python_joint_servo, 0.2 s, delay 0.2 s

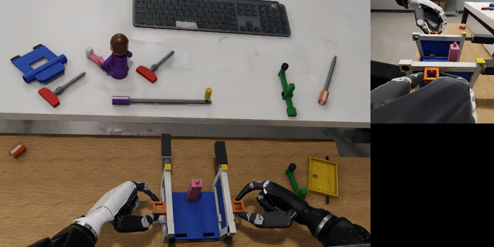R joints -2 -9 9 -2 -20 9 31, 340 -29 -25, -7 94 -32, 100 8 1, 23, tips -22 91 167, -23 136 174, -27 102 120, -46 104 116, -64 103 111. L joints -20 47 -64 -6 -15 5 22, 330 135 -27, 7 -87 -48, 100 8 0, 23, tips -5 92 164, -5 137 174, 7 99 121, 26 105 118, 44 109 116. Camera 8 192 713, 57 -13 -81, -2 -99 14
right.servo_j([-0.038, -0.149, 0.154, -0.036, -0.342, 0.157, 0.548])
right.gripper.move(0.023)
right.move_thumb(-0.022, 0.091, 0.167)
right.move_index(-0.023, 0.136, 0.174)
right.move_middle(-0.027, 0.102, 0.120)
right.move_ring(-0.046, 0.104, 0.116)
right.move_little(-0.064, 0.103, 0.111)
left.servo_j([-0.347, 0.824, -1.119, -0.101, -0.262, 0.082, 0.376])
left.gripper.move(0.023)
left.move_thumb(-0.005, 0.092, 0.164)
left.move_index(-0.005, 0.137, 0.174)
left.move_middle(0.007, 0.099, 0.121)
left.move_ring(0.026, 0.105, 0.118)
left.move_little(0.044, 0.109, 0.116)

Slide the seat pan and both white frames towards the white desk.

right.servo_j([-0.105, -0.113, 0.116, 0.033, -0.371, 0.157, 0.560])
right.gripper.move(0.000)
left.servo_j([-0.411, 0.804, -1.107, 0.001, -0.299, 0.022, 0.310])
left.gripper.move(0.000)
left.move_middle(0.007, 0.099, 0.122)
